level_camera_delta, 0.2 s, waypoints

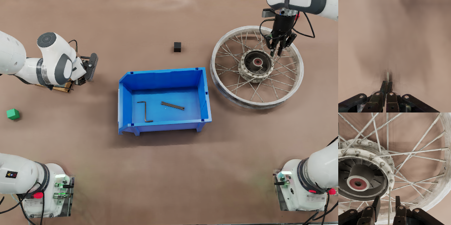R 465 925 605, 6 87 -48, 99 0 12, 26. L -407 1048 544, 4 100 6, -20 7 -98, 2. Camera 1065, -1 94 33, 100 1 0

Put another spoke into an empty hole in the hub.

R494436509498500500501 L530499491499500500498
